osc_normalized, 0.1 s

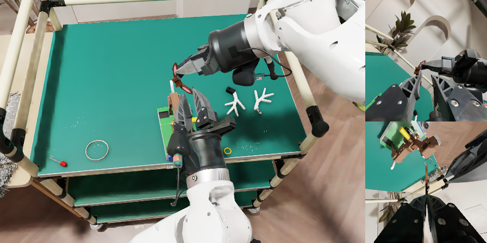R 569 -23 292, 15 79 -59, -84 42 35, 3. L 506 -42 282, 99 7 8, 0 -74 67, 22. Camera 179 6 746, 51 -5 -86, -9 -100 1

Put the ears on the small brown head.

[0.000, 0.000, 0.000, 0.000, 0.000, 0.000, 1.00, -0.006, 0.015, -0.003, 0.098, -0.003, -0.044, 0.47]
